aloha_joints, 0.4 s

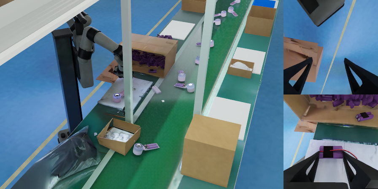R joints -69 48 -115 -111 64 -8 19, 359 -55 40, 47 55 -70, 76 -65 0, 66. L joints -40 114 -96 -116 -53 -12 -16, 111 421 7, 0 1 -100, -82 57 0, 89. Torso joints 566. Base. Camera -434 -2118 1449, 33 74 -58, 91 -40 0
[-0.705, 1.984, -1.670, -2.033, -0.926, -0.207, -0.275, 0.99, -1.210, 0.841, -2.012, -1.932, 1.115, -0.136, 0.323, 0.73, 0.566, 0.000, 0.000, 0.000]

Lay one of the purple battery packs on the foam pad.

[-0.705, 1.984, -1.670, -2.033, -0.926, -0.207, -0.275, 0.99, -1.119, 0.946, -1.953, -1.999, 1.002, -0.083, 0.333, 0.62, 0.566, 0.000, 0.000, 0.000]
